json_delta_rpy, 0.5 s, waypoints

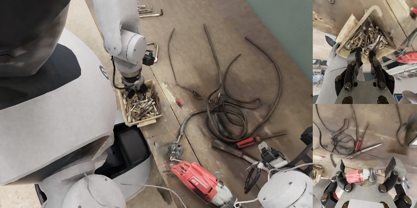R 460 -348 220, 55 14 -82, 26 -97 1, 120. L 201 50 73, -3 -21 -98, 62 -77 14, 18. Camera 145 -233 775, 14 30 -94, 91 -42 0

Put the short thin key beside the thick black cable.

{"left": {"position": {"x": 0.3, "y": -0.8, "z": -6.7}, "rotation": {"roll": 0.1, "pitch": 0.5, "yaw": 0.4}, "grip": 0.11}}
